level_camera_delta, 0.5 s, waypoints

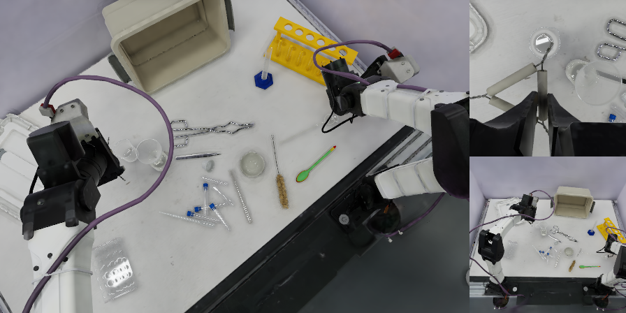R 393 701 359, 88 18 43, -44 1 90, 54. L -271 630 148, -18 80 57, 91 -8 40, 9. Camera 791, -1 97 24, 100 1 0

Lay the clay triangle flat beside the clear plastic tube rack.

R500500500500500500501 L440585428499460501491
